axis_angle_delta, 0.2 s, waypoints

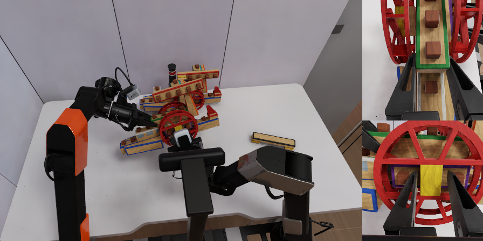R 302 -4 173, 98 15 -9, 17 -97 17, 33. L 351 78 170, -10 -90 -42, -92 -7 39, 31. Camera -175 45 830, 62 -7 -78, -11 -99 0

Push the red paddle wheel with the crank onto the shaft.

right position: -4.3 -0.7 0.1; rotation: -0.92 0.24 0.30 0.5; gripper: 3.3
left position: 0.0 0.0 0.1; rotation: 0.07 -0.52 0.85 0.4; gripper: 0.0
